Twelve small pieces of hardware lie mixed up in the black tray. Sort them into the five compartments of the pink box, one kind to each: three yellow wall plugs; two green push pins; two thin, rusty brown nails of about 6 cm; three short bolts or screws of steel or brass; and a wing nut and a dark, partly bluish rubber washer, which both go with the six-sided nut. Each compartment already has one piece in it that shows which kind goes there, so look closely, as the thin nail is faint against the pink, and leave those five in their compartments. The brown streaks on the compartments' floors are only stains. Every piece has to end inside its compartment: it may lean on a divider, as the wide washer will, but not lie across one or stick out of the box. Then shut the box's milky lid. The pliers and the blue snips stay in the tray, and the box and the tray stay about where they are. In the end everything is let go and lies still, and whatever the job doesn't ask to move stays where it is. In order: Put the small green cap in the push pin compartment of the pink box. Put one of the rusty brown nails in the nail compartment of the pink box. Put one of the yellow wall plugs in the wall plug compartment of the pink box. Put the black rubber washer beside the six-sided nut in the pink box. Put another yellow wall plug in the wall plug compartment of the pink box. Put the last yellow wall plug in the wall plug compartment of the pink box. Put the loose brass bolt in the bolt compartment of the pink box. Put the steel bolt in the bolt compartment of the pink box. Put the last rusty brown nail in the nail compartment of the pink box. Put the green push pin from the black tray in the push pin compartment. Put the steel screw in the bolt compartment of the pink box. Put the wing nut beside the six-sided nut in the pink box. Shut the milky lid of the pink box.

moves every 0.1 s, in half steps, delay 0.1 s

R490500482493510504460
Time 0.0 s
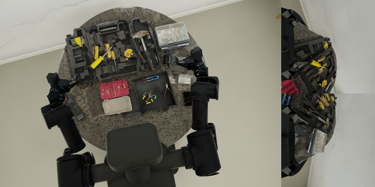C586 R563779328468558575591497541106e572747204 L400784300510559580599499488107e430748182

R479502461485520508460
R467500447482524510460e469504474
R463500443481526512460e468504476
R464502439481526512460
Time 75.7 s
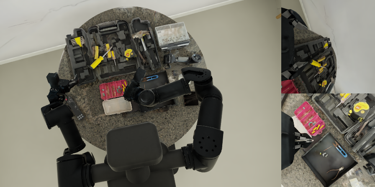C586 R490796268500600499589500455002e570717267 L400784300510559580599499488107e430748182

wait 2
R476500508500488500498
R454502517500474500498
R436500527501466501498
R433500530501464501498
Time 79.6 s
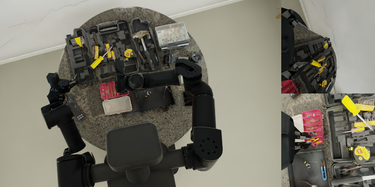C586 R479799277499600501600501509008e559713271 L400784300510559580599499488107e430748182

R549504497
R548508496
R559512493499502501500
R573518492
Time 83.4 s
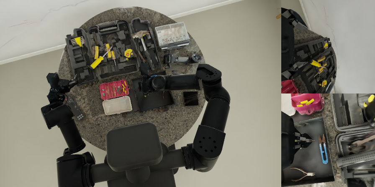C586 R509817277500600500600500506001e579714265 L400784300510559580599499488107e430748182

R494480497
R491456497
R469430501
R446416504e493494507
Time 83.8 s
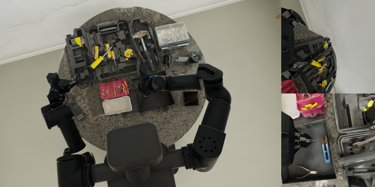C586 R508812276501600499600499507001e579714266 L400784300510559580599499488107e430748182

R425414501e473500511
R416420495
R448452497
R476480505
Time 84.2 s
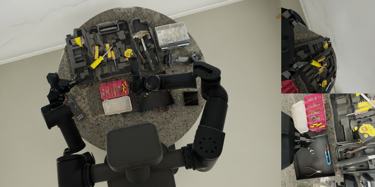C586 R494797275500600499600500507001e575713268 L400784300510559580599499488107e430748182

R499496504
R499496504
R500496503
R500496503
R500496503
R500498503
hold
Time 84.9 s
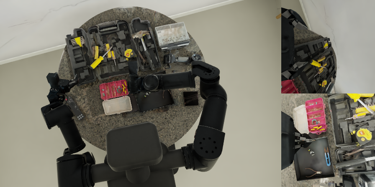C586 R494796275500600500600500507001e574713268 L400784300510559580599499488107e430748182

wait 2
R476500499501498501499
R452500499500496503499
R429500497500494506499
R423502497500494506499
R432502496500494506499
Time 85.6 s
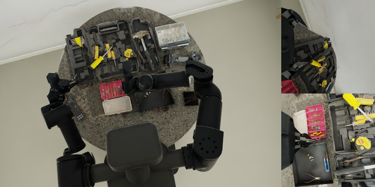C586 R485797275498600500600502509001e567714269 L400784300510559580599499488107e430748182

R432502496500492506499
R429502497497492506499
R432502494497494506499
R433506498500494506499
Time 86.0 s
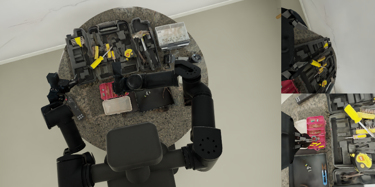C586 R471797275494600499599506513001e555715270 L400784300510559580599499488107e430748182

R433510495500494506499
R440510496500494503499
R462508497
R474516498
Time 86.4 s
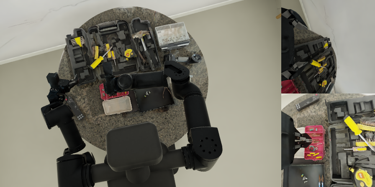C586 R459798274491600498598509517001e544715269 L400784300510559580599499488107e430748182

R481526496500498503499
R486526495
R490524493
R490518496
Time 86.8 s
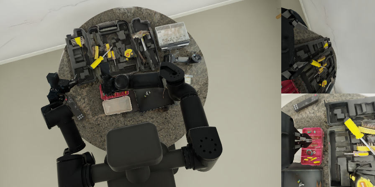C586 R456802275490599499598510517001e540716267 L400784300510559580599499488107e430748182

R491516495
R491516495
R491516495e488514486
R491516495e490516485
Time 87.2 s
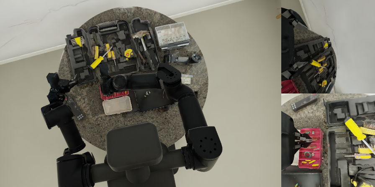C586 R454805275490599499598510518001e537717266 L400784300510559580599499488107e430748182

R494510492
R497504494
hold
hold
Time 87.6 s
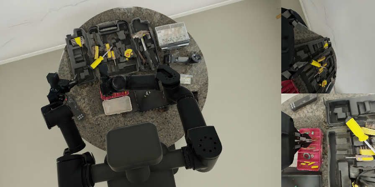C586 R453806274490599498598510518001e536719265 L400784300510559580599499488107e430748182

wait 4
R500502497500500500514
R500500497500500500508
R500500500500500500505
hold
R517480497500504500500
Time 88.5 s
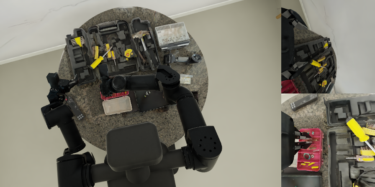C586 R453807274490599498598510518008e538719265 L400784300510559580599499488107e430748182

R534460490500508500500
R555466488499516499512
R567480484497524497512
R567490481498524496508
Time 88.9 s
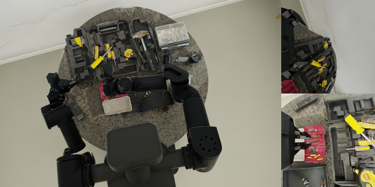C586 R461800272491600499599509509014e547720266 L400784300510559580599499488107e430748182

R567494481498524496500
R572498479497526497500
R570502481497524497500
R570506478498524496500
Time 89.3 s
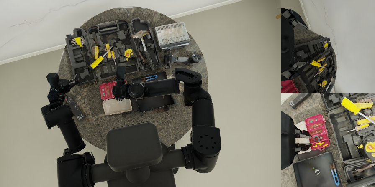C586 R474799269493600500599507491018e561723263 L400784300510559580599499488107e430748182

R572506479498526496500
R570508478496524496500
R569512479497524494500e552496486
R569514479498524496500e551494487
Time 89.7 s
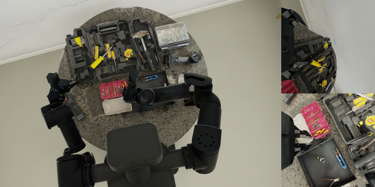C586 R489800266496600500595504470018e573725259 L400784300510559580599499488107e430748182

R565514481498522496500
R542510487500514497500
R532512486499510499500
R532512489499510499500e520492499
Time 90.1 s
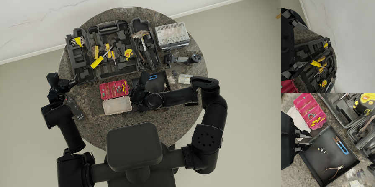C586 R497802263498600501592502460018e580724256 L400784300510559580599499488107e430748182

R534514490498508496500e517488502
R527508495500506497500
R520506497500506500500
R518506495500506500500
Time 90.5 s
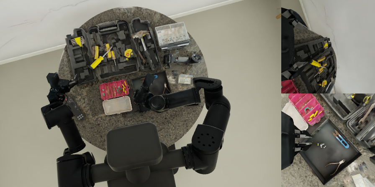C586 R503805262499600500589501455018e583723256 L400784300510559580599499488107e430748182

R515506495
R515506495499504499500e504490507
R517506494499504499500e505488510
R514502500501502499500
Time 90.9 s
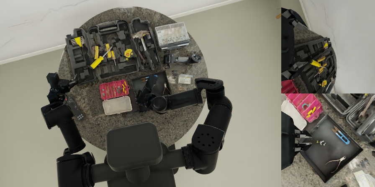C586 R506806261499600499588500452018e585722255 L400784300510559580599499488107e430748182

R508502500
hold
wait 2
R506512508
R509526517
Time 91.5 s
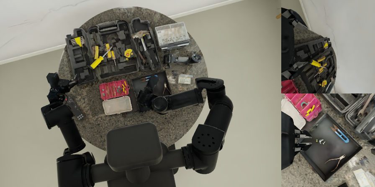C586 R507806261499600500587501451018e585722256 L400784300510559580599499488107e430748182

R509540514
R504546507500502497500
R501538499
R500528494
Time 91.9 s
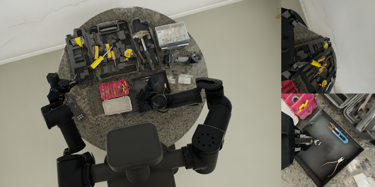C586 R508814264500600501587500451018e584723255 L400784300510559580599499488107e430748182

R501516496
R500510494
R500506497499500501481
R500504497499500501481
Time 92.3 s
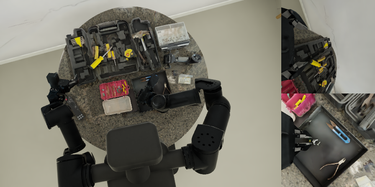C586 R508817263500600500587500451014e583724255 L400784300510559580599499488107e430748182

R501502499499500499490
R501502499499500499492
R497478500500500500492
R493456499500500500492
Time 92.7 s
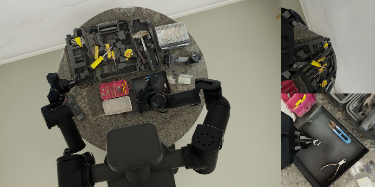C586 R508816263500600500587500451008e583724255 L400784300510559580599499488107e430748182

R466432504
R445420509
R422418509
R417424507
